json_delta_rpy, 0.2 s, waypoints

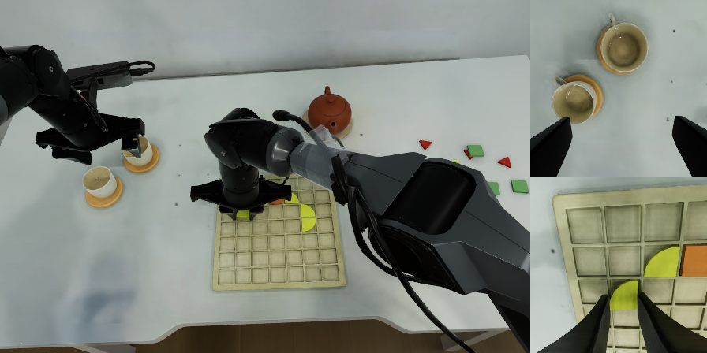R 332 72 22, 1 9 -100, -1 -100 -9, 24. L 411 288 120, 17 -2 -98, 6 -100 3, 83. Camera 20 -2 630, 54 4 -84, -3 -100 -7

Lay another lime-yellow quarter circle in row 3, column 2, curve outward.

{"right": {"position": {"x": 4.3, "y": -4.1, "z": 1.9}, "rotation": {"roll": -0.8, "pitch": -1.2, "yaw": -0.6}, "grip": 0.13}, "left": {"position": {"x": 0.0, "y": -0.1, "z": -0.1}, "grip": 0.84}}
